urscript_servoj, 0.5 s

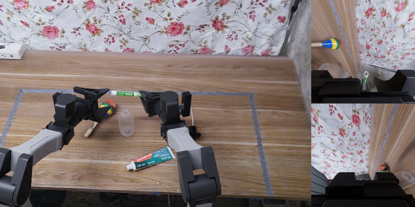R joints 14 99 63 21 -9 95, 492 -63 216, 89 37 -25, -28 2 -96, 13. L joints -13 94 58 21 11 -94, 466 59 216, 87 -41 -26, 28 -1 96, 74. Camera -330 -138 1166, 63 2 -77, 3 -100 0
servoj([0.2385, 1.7204, 1.0942, 0.3661, -0.1491, 1.6520]) # right
rq_move(209) # right
servoj([-0.2351, 1.6483, 1.0178, 0.3584, 0.1931, -1.6330]) # left
rq_move(1) # left

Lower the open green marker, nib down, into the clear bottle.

servoj([0.2457, 1.7119, 1.0862, 0.3872, -0.1471, 1.6383]) # right
rq_move(255) # right
servoj([-0.2381, 1.6218, 0.9971, 0.3844, 0.1990, -1.6330]) # left
